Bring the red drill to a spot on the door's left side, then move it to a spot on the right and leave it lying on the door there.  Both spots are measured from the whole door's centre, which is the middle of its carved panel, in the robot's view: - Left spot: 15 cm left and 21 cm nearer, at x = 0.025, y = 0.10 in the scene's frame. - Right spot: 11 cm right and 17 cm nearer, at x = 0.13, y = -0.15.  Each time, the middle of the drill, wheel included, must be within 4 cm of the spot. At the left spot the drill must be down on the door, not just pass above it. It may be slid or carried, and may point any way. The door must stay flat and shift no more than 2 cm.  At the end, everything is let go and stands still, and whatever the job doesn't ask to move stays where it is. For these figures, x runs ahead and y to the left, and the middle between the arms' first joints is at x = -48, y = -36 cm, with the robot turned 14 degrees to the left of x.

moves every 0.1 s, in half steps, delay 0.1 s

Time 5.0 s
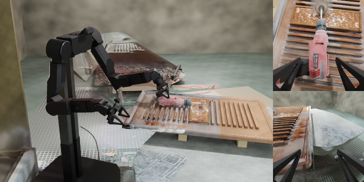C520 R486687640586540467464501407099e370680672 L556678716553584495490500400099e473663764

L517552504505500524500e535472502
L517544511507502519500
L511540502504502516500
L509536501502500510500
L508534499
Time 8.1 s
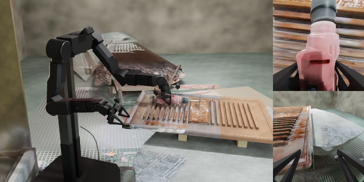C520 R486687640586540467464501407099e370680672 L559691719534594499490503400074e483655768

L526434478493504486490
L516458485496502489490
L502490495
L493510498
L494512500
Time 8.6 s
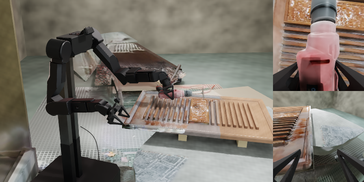C520 R486687640586540467464501407099e370680672 L563681717542591496490500401074e485653768

L494512500
L490512519
L487510535501502504490
L486506561501506504490
L493496584501508502490
L501490566
L499490565499504498490
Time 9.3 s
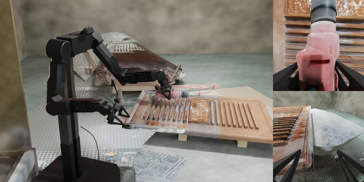C520 R486687640586540467464501407099e370680672 L559683726538592495484502401074e482656776

L489492562496510501490
L486496559496510501490
L496516570500502500490e490502570
L501526559500502500490e494498564
L499522543
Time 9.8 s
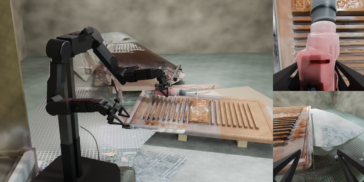C520 R486687640586540467464501407099e370680672 L557685738536593491477500403074e480658788

L495526521
L496528506
L498522505
L496528508e500496513
L494532507e500496513
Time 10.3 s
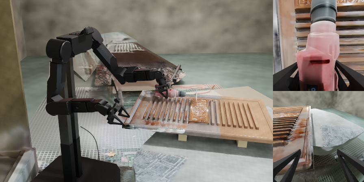C520 R486687640586540467464501407099e370680672 L557689740538592491476500403074e479659793

L497526516
L504520522
L506520521
L503520520
L501522519
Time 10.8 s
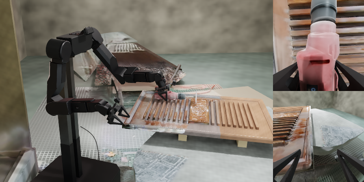C520 R486687640586540467464501407099e370680672 L557692739537592491474501403074e479658793

L500524517e502494516
L497520516e502494516
L500516522
L499514520
L501512519
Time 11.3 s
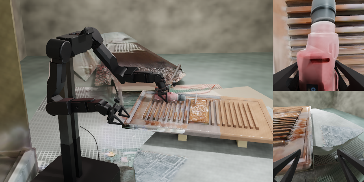C520 R486687640586540467464501407099e370680672 L556694739537592490474500403074e480658794

L501512519
L501512519
L501512519
L501512519
L500510517
L500510511
L499510509
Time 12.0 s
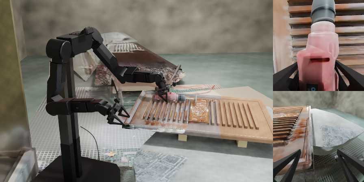C520 R486687640586540467464501407099e370680672 L557694740537592491475500403074e480657795

L498506507
L498506505
L498486505
L498464505
L496434491500504500490
L500402466498510494490
L503402422493514486490
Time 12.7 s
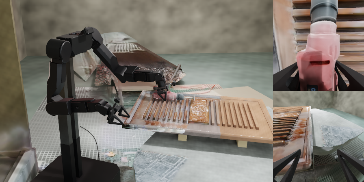C520 R486687640586540467464501407099e370680672 L554694745529596495477502403074e481656796

L505408387490516480490e538472458
L495426374490516485490e536474448
L480444367492520490490
L476454368490518491490
L482456372492516490490
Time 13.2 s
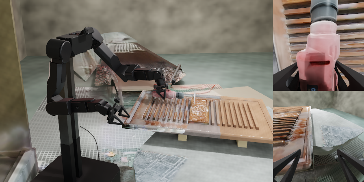C520 R486687640586540467464501407099e370680672 L551687731531595494472503404074e485653791

L495454406492512490490
L495454408492512490490e526474454
L491456403492512490490e526472450
L486454388495516491490
L492454409493512492490
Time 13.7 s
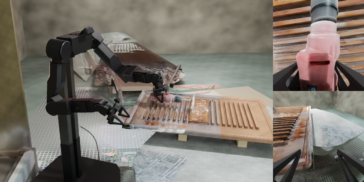C520 R486687640586540467464501407099e370680672 L548687717531595491467503406074e487651782

L487454398493512492490
L487454392492512490490
L482454379492514490490e519468425
L482452396491514493490e519468442
L483448397493516492490
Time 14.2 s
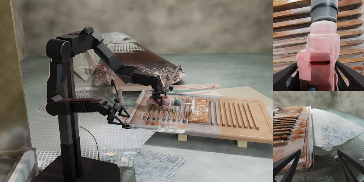C520 R486687640586540467464501407099e370680672 L544688703531595490463502407074e488650772

L487454396493512492490
L478456380493514492490
L477452393491514493490
L478458395491512493490e508468435
L486468405492508490490e508464437
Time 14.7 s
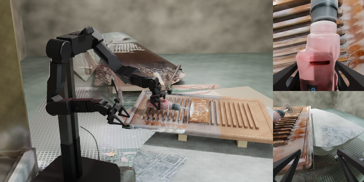C520 R486687640586540467464501407099e370680672 L541689690530595488459501409074e489647762

L488468417496508491490
L485476425493510494490
L485480431492510495490
L487478443493508494490
L487478447492508495490
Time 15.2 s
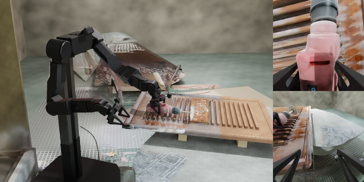C520 R486687640586540467464501407099e370680672 L541693684532594489460503408074e489644756

L483480444492510495490
L482484447492508496490e501484474
L478488448493508498490e501486474
L481490454497510497490
L481494460497508497490
